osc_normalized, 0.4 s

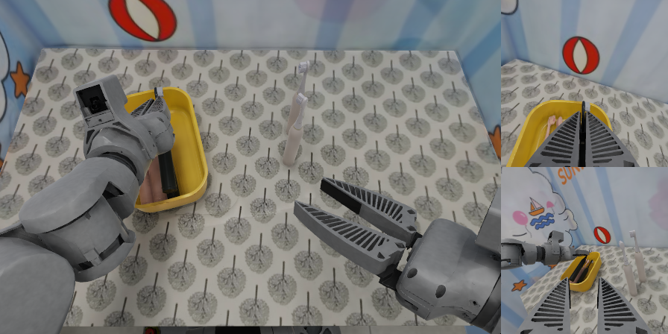R 279 -132 217, 69 64 -35, 52 -77 -38, 50. L 540 87 96, 81 -8 -59, 5 -98 21, 7. Base. Camera 177 -28 580, 40 -7 -91, -16 -99 1

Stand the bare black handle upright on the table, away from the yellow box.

[0.103, 0.228, -0.035, 0.168, 0.060, 0.255, 0.14, -0.144, -0.031, 0.287, -0.019, -0.234, -0.171, 1.00, 0.000, 0.000, 0.000]
